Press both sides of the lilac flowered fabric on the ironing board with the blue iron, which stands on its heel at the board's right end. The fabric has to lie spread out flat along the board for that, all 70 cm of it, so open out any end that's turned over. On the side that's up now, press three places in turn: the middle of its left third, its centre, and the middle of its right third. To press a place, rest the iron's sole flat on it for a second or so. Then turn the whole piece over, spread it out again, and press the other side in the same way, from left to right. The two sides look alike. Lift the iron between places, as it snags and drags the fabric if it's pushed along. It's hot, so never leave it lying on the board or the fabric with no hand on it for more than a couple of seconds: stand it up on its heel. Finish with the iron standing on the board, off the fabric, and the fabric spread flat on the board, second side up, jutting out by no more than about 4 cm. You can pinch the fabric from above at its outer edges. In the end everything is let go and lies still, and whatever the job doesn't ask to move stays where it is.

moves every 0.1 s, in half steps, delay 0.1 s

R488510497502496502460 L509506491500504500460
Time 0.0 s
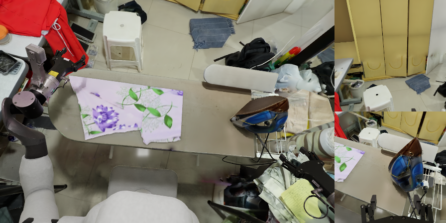C570 R616644277476557579596499529071e607652165 L433671371532523592594503467071e414695241

R475518492504490506460 L519510483500510500460
R443540482509478513470e453506461 L542526459500522500460
R420558475513470517489e435506450 L558536440500530498460
R399564462519466523500 L573550423498536498472
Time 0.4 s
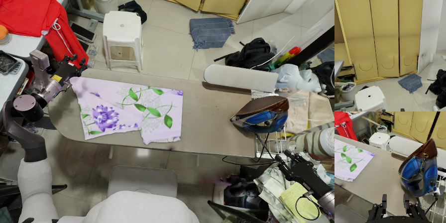C570 R606650274461549578590503543031e599655160 L441675364545522586588502453013e413695236

R381554457530464528500 L581556415498542500488
R390562465522476533500e405518458 L587560412498544500500
R404576472510486535500e417490459 L589562412498544500500
R421604479490498537500 L589560410498544498500
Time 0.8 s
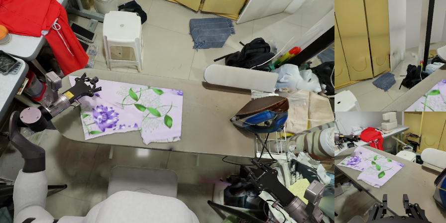C570 R584663267438526574578512561030e583659153 L459685347570521568570502428000e409695226

R429620488480506537500 L587560410498544498500
R421612489480506537500 L579554421498540498500
R409602488480504537500e469480486 L572550427498536500500
R395586487482502535500e477478487 L549536451498524500500
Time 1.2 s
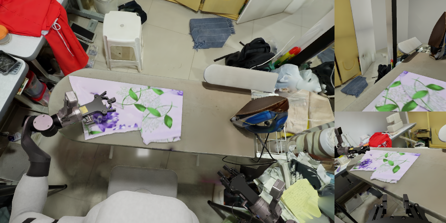C570 R569685265436520574574539554030e573658149 L475695330587520545546501411000e408694222

R383578483482498533500 L530524468498514500500
R375550494492488527500 L513512485498506500500
R372530502497480518500 L506506494
R371500518508464505500 L502502498
